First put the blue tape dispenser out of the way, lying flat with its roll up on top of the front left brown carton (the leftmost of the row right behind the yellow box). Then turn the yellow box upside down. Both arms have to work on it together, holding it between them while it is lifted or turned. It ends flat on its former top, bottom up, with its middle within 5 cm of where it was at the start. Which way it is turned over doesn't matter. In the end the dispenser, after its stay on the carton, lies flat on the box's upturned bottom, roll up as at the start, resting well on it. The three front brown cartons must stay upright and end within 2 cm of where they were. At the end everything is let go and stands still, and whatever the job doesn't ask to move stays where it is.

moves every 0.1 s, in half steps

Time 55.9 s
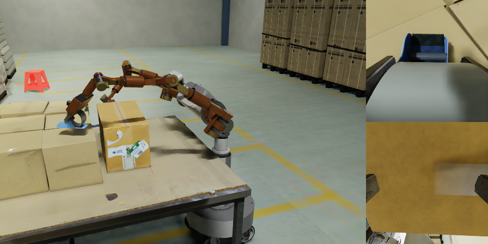C520 R379686792531500405500600500084e384632920 L349640652437577510515500599057e475596669

hold
hold
hold
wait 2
L505496509502502501490e506494502
L515492536502510501490e516478513
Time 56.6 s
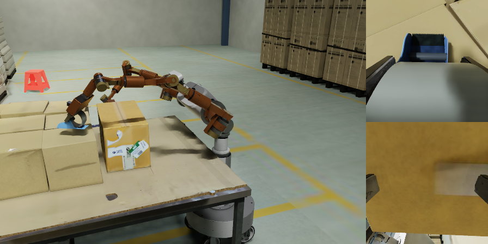C520 R379686792531500405500600500084e384632920 L350641653438577511517499599057e476594670

L532486571502518501490e531460530
L547480608504526500490e545446542
L564482634504532500490e558438549
L583482657504538502490e573432560
L601488671501542503490e584432564
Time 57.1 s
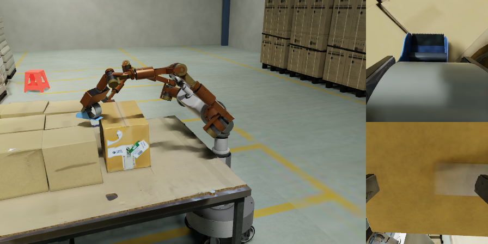C520 R379686792531500405500600500084e384632920 L366638686444577531545496589057e490581682

L614498672501542503490e590436565
L622510657499538502490e589448562
L620518640496534500490e584458558
L609520614496530500490e572468546
L585518582496524500490e556478533
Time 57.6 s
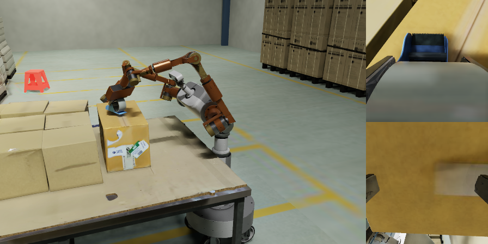C520 R379686792531500405500600500084e384632920 L396642724456577547572498570057e510569696

L551512549497514501490e532488522
L519504516e514496508
hold
hold
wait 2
L500506500e498500499
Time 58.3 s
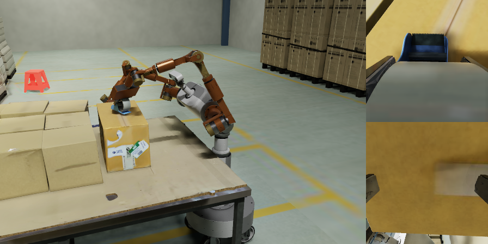C520 R379686792531500405500600500084e384632920 L401643728458577548574499567057e514567698

L500520500e494502498
L500524500e494502500
L500514500e496502500
hold
hold
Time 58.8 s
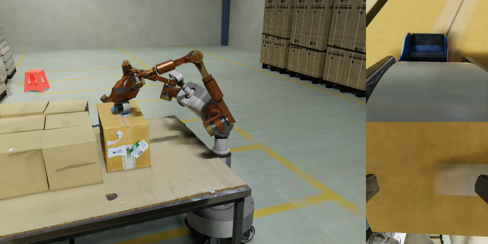C520 R379686792531500405500600500084e384632920 L401646727457577548574500567057e513567698

hold
hold
L500498500500500500528
L500498500500500500528
L500500500500500500519
hold
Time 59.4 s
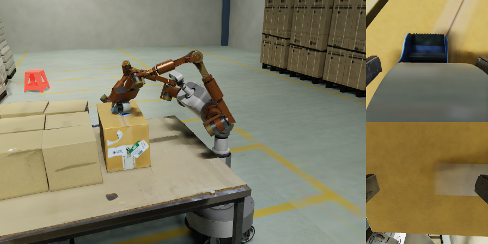C520 R379686792531500405500600500084e384632920 L400646727457577548574500567084e515567697

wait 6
L514468482e518492492
L547404443e560476475
L576362414e589468463
L569384426e578476467
L530448469e536490486
